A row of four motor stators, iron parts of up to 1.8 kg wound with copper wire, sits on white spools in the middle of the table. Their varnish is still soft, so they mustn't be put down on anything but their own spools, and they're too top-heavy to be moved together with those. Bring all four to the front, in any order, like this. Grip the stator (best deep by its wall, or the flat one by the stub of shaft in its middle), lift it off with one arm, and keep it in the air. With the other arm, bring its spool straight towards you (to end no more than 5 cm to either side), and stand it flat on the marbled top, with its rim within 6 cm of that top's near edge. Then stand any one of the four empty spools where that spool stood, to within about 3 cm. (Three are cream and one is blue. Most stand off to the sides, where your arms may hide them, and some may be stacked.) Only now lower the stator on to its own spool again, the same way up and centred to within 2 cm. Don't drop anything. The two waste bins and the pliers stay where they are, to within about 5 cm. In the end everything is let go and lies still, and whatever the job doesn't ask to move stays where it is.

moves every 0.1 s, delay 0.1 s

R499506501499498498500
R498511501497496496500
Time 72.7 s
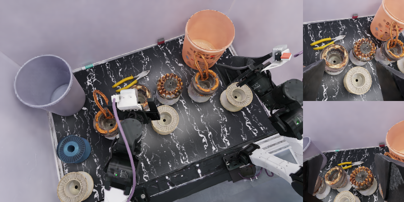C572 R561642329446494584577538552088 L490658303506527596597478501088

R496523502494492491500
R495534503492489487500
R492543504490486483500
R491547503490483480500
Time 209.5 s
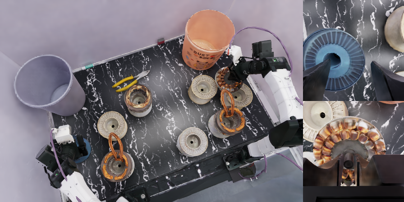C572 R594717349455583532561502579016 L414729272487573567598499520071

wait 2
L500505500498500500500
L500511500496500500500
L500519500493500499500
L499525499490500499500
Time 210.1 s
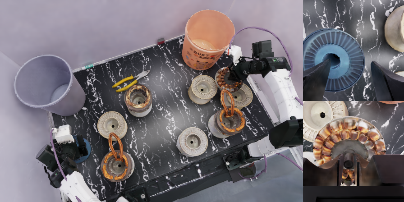C572 R594717349455583532561502579016 L414730272488574566598498520071

L499526498489499499500
L499524498489500500500
L499518497491499501500
L498514497492499502500
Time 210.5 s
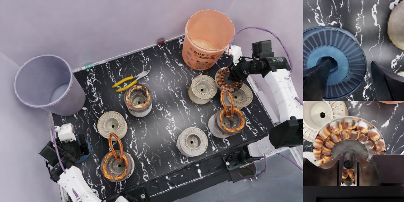C572 R594717349455583532561502579016 L414738273491580560598496520071

L498512497493500502500
L498512497493500502500
L498509497494500502494
L499505498496500503494
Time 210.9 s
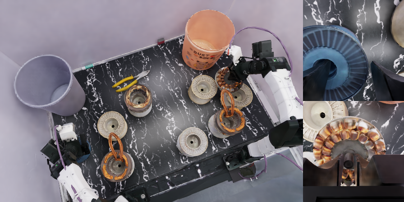C572 R594717349455583532561502579016 L414741272492582557598496520069

L499503497496500503495
L499502497497500502500
L499502497497500502500
L499502497497500502500
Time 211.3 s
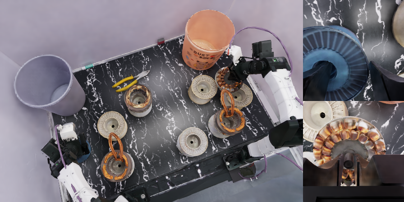C572 R594717349455583532561502579016 L414741272491583556598497520065

L500502498497500502460
L500502498498500501460
L501501498498500500460
L501501498499500500460
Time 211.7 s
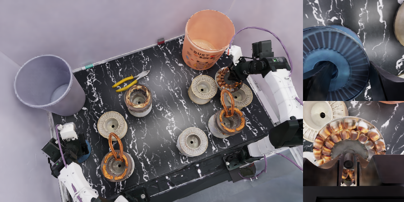C572 R594717349455583532561502579016 L414741272490583555598499521060

L501501498499500500460
L501492498
L501484498
L501475499
L500467499
